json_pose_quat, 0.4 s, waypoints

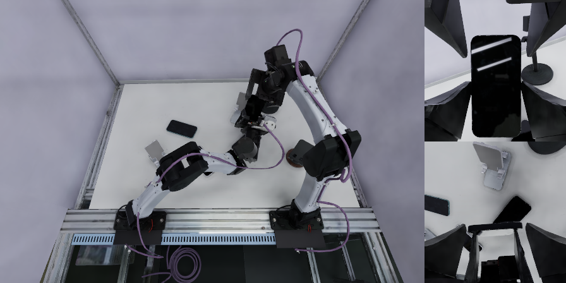R 419 -165 232, 54 14 -83, -17 -95 -27, 90. L 377 -146 192, 95 -20 23, -12 -95 -30, 70. Camera -127 5 847, 50 2 -87, 0 -100 -2
{"right": {"position": [0.419, -0.165, 0.232], "rotation": [0.107, -0.950, 0.118, -0.269], "gripper": 0.090}, "left": {"position": [0.377, -0.146, 0.192], "rotation": [0.044, -0.599, 0.159, -0.783], "gripper": 0.070}}

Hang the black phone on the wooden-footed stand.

{"right": {"position": [0.420, -0.165, 0.232], "gripper": 0.051}, "left": {"gripper": 0.029}}
